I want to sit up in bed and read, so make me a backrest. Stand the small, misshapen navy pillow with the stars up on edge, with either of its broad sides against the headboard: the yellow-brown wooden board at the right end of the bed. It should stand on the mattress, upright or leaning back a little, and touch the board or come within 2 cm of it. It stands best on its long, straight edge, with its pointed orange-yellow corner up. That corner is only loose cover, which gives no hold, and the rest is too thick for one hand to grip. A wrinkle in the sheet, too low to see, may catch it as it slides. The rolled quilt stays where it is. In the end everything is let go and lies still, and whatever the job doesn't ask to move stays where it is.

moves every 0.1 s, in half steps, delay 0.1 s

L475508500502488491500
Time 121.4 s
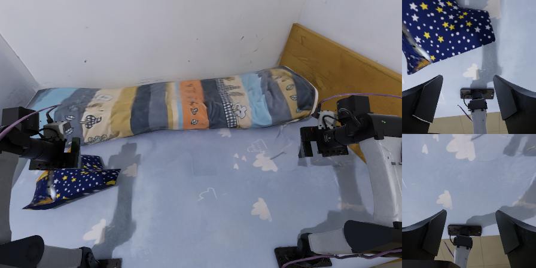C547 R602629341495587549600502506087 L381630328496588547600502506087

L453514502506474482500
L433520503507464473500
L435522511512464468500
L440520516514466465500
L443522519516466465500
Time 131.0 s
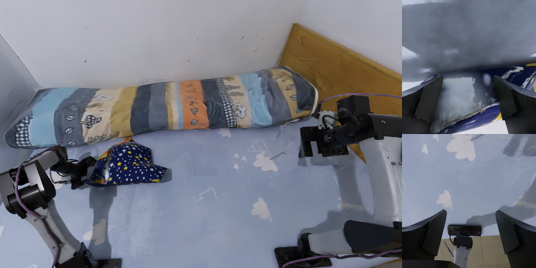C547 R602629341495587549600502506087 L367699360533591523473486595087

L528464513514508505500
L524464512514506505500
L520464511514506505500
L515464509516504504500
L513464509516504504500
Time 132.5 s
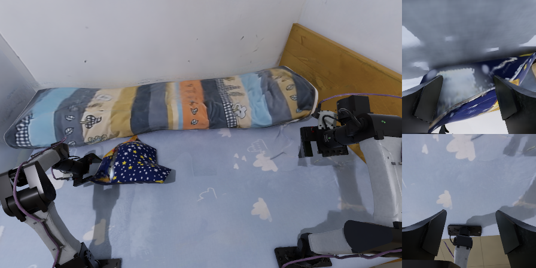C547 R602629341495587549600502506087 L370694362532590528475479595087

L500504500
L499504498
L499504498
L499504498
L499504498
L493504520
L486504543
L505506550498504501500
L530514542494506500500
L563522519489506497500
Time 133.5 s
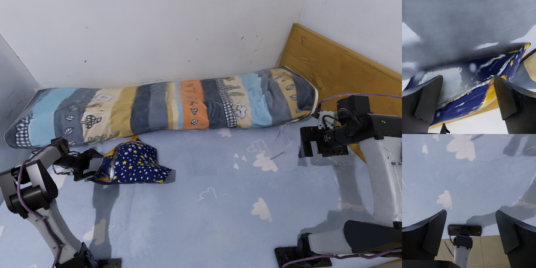C547 R602629341495587549600502506087 L370692369532589533478474594087

L575526511487506497500
L587528510487508497500
L593530507485508498500
L577532501485504498500
L575532495484502500500
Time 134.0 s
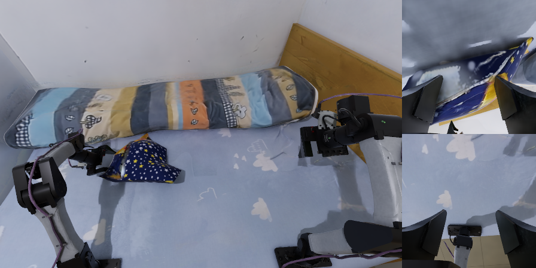C547 R602629341495587549600502506087 L385692374536588530488472595087

L577534492484502500500
L567534488482502503500
L576534484482502503500
L581534477481500505500
L566534474481498505500
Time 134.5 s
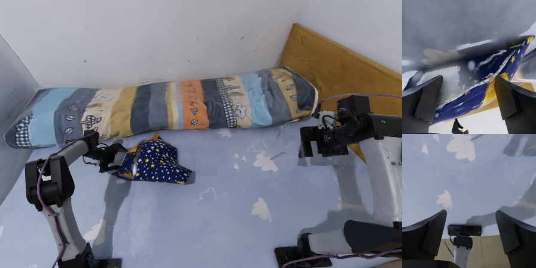C547 R602629341495587549600502506087 L400692376539587529493471596087

L570536469481496507500
L574536468481492507500
L562536467482490509500
L568536468480492509500
L570538469480490509500
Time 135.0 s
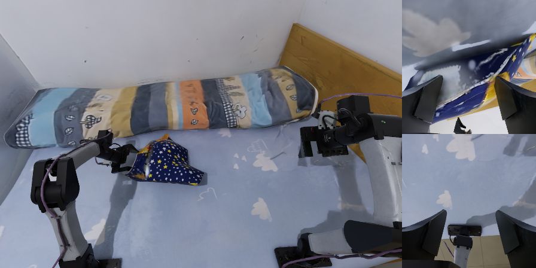C547 R602629341495587549600502506087 L415692375542586528496471596087

L554538471482490511500
L560538470482490511500
L556538471482488511500
L553538472483488513500
L533540475483488513500
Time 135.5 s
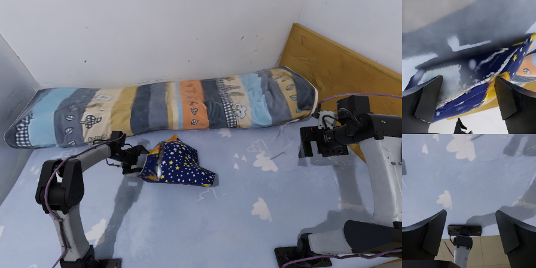C547 R602629341495587549600502506087 L430692373543586527496472596087

L525540477483490513500
L517540477483488513500
L517540477483490513500
L521540476483490513500
L526540474484492510500
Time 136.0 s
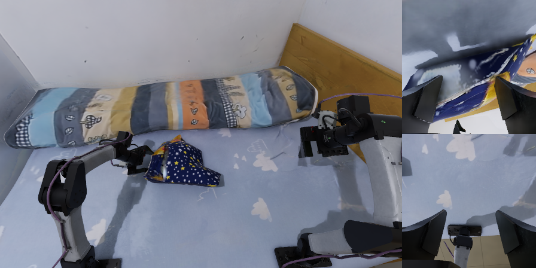C547 R602629341495587549600502506087 L435692372541587527494473596087

L530540473484494510500
L536540472484496508500
L540540471483496507500
L543540468483498505500
L522540474483494507500
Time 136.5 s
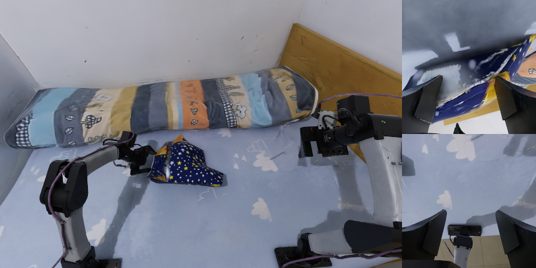C547 R602629341495587549600502506087 L440691372539588528495472596087

L501542479483492507500
L492544479484492508500
L491544480484492508500
L491542480484492508500
L491542480484492508500
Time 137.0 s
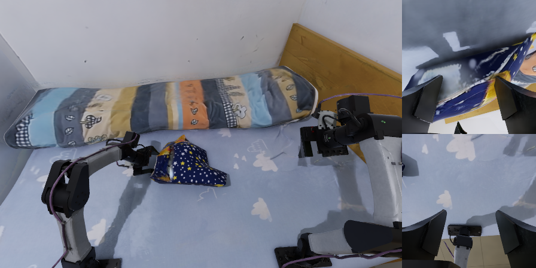C547 R602629341495587549600502506087 L442691371540587528495472596087

L491542480484492508500
L491540482484494508500
L492538479486496508500
L492538479486498508500
L493536481486498508500
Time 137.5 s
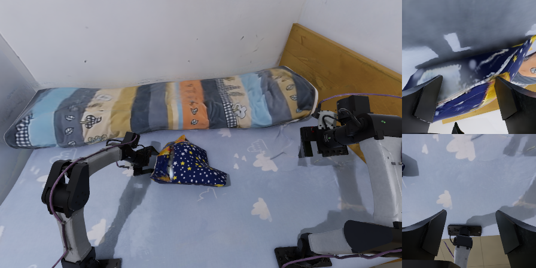C547 R602629341495587549600502506087 L442692371540587527492473596087

L493536481487498507500
L493534481487500507500
L493534481487500507500
L493534481487500507500
L493534481487500507500
L493534481487500507500
L493534481487500507500
L493534481487500507500
L493534481487500507500
L493534481487500507500
R477514514496498509500 L478510485489502507500
R454528529492496519500 L463488491493504506500
R438538541490496525500 L451470494495506505500
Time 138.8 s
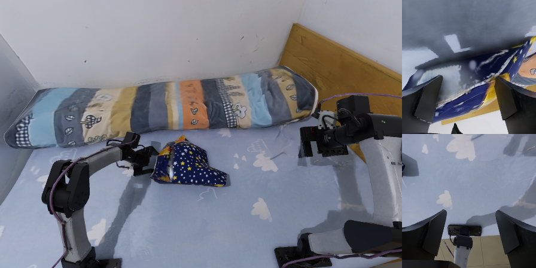C547 R602629341495587549600502506087 L442692371539588528492473596087

R426544548490494532500 L447466493502514501500
R421542552491496536500 L447464495514520498500
R420536550493496535500 L454460500523524494500
R416536551493496537500 L464446514534528489500
R416538551491496537500 L470426527545530484500
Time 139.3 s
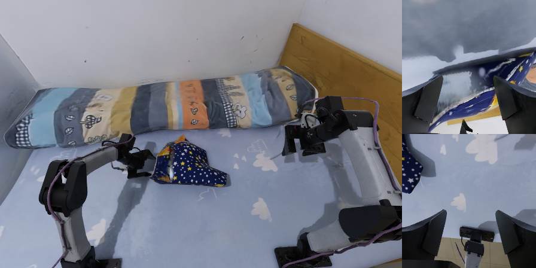C547 R591637348480589541598517509087 L436695367538590520498479598087

R418538549491496536500 L472414536553530482500
R416538551491496537500 L473410540558530483500
R414538550491496537500 L478400549565530481500
R415534547491496537500 L480394557568530482500
R413534548489496538500 L484396558570530482500
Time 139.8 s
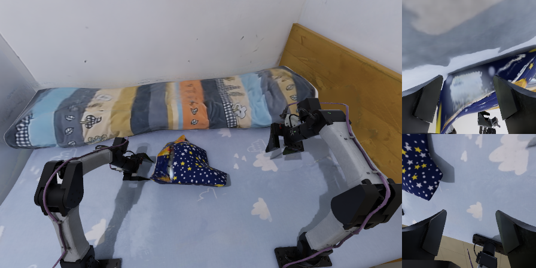C547 R577646358462586534592537510087 L432696363548586519512472595087

R413536548489496538500 L488402557570530482500
R415536545489496538500 L489406553570528482500
R415534545489494538500 L493408553570528482500
R413534546488494540500 L494410555572528481500
R414532543487494538500 L497412559572528481500
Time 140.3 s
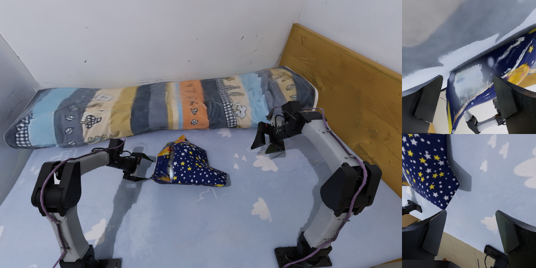C547 R564655367446579528584554509087 L432695363558578525522456587087

R413530546490494540500 L498418556570528482500
R411524546492494539500 L500424556570530482500
R413518548492494539500 L499434552566528483500
R413518548492494541500 L499444550564528483500
R412516550492492541500 L498454546562528484500
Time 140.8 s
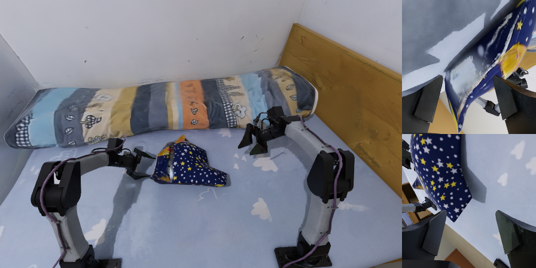C547 R551666374432570519572569505087 L435691366568566531529437572087

R415514547494492541500 L497456544562528484500
R413516546494492541500 L497454542562528484500
R414520541492492541500 L495454543564528483500
R415518539492492539500 L495454543564528483500
R418524534492492539500 L494456541564528483500
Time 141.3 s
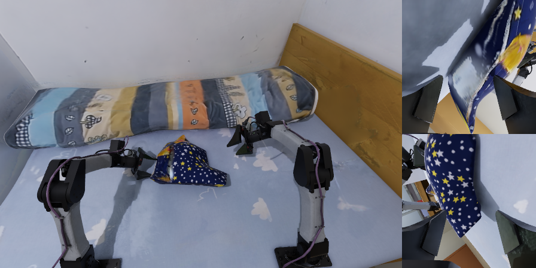C547 R538675382419557513558581502087 L438693367577556530533425557087

R422528527493492537500 L492456541564528483500
R429528521495492536500 L492462539562526484500
R446516514496494530500 L490464540554520486500
R454516506496494526500 L487470538548518487500
R463520499493494522500 L487474537545516490500
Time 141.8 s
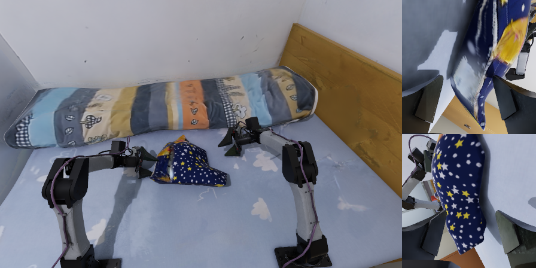C547 R527682387411544510544590500087 L440692367585545528533413538086

R464530495492492519500 L485476537543514491500
R466536490490492517500 L484478535539512492500
R470532487490492515500 L484480535535510493500
R474524486491492515500 L484480533533508493500
R476520488493492512500 L483482531531506494500
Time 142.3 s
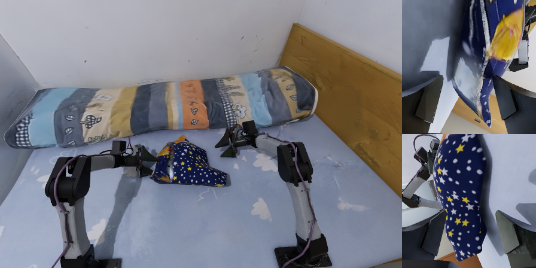C547 R522687389408538509538593499087 L441692368588539526532409527085

R478522487493492512500 L483484531530506494500
R478524485492492510500 L483484531530506494500
R479526485492492510500 L483484531528506495500
R483520484492494508500 L483484531526504495500
R487516483492494508500 L483484531524502496500
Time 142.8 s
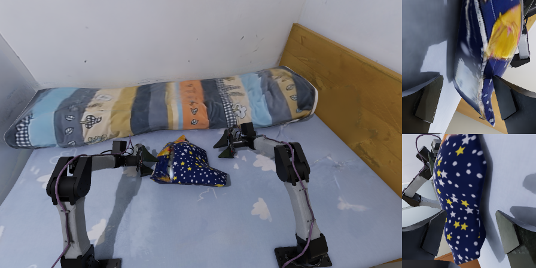C547 R520689389407534509534594500087 L441692368590536525531407521086

R489514482491494506500 L483484529522502496500
R490512484493494506500 L481484530522502496500
R490510484493492506500 L482484527520500497500
R490512484493492506500 L482484525518500497500
R490512486493494504500 L482484525516498498500
